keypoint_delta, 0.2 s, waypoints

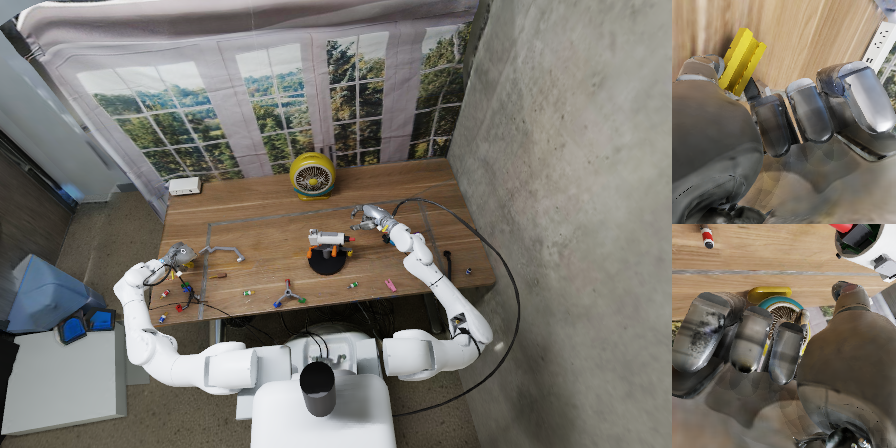R 53 1166 767, -64 77 6, -10 0 -100, 34, tips -39 -143 239, -36 -187 239, -11 -149 138, 8 -150 135, 27 -154 126. L -652 1351 678, -35 92 17, 30 -6 95, 22, tips -51 152 232, -51 183 232, -27 152 133, -6 155 129, 17 164 122. Camera 1406, -1 84 55, 100 1 0

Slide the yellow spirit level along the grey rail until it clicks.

R500494490484485503487487494t500499500r500500500 L511478492512506483526505526
